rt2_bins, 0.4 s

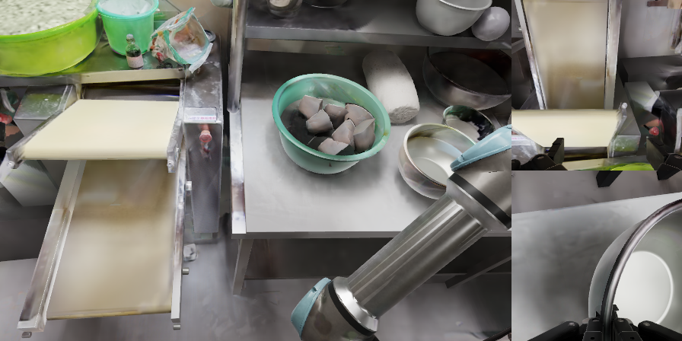R 539 -812 123, 8 31 -95, 25 91 32, 8. L 375 365 435, 48 1 -88, -1 100 1, 87. Camera 1 -3 875, 57 -13 -81, -8 -99 11

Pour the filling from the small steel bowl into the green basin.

0 128 128 122 127 128 128 116 128 128 128 128 128 128 0
